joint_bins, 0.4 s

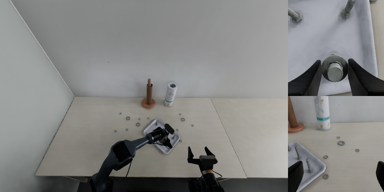R joints 1 0 2 6 19 -2, 180 -292 175, 97 -1 -24, -1 -100 -3, 100. L joints -56 123 -91 1 44 -6, 280 -109 64, 21 -26 -94, -78 -62 0, 36. Camera -61 43 952, 66 0 -75, 0 -100 0

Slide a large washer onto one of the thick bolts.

128 128 128 128 128 128 255 128 129 129 128 126 128 81
